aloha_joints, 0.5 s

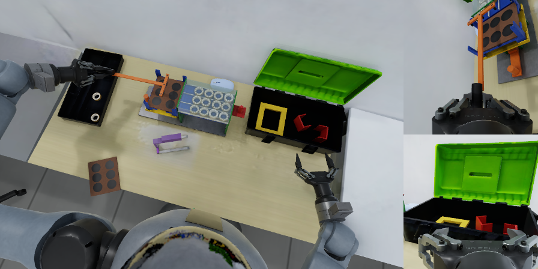R joints -93 76 59 117 18 -12 -35, 419 -331 117, 93 27 -26, 28 -96 0, 103. L joints 138 -4 -98 -84 -19 -33 42, 504 469 210, 62 -50 -60, -71 -2 -70, 20. Camera 124 8 948, 30 8 -95, 25 -97 0
[2.403, -0.078, -1.707, -1.468, -0.337, -0.570, 0.727, 0.19, -1.627, 1.329, 1.027, 2.038, 0.320, -0.207, -0.606, 1.00]

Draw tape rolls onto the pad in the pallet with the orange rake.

[2.428, -0.057, -1.670, -1.510, -0.291, -0.542, 0.635, 0.00, -1.627, 1.329, 1.027, 2.038, 0.320, -0.207, -0.606, 1.00]
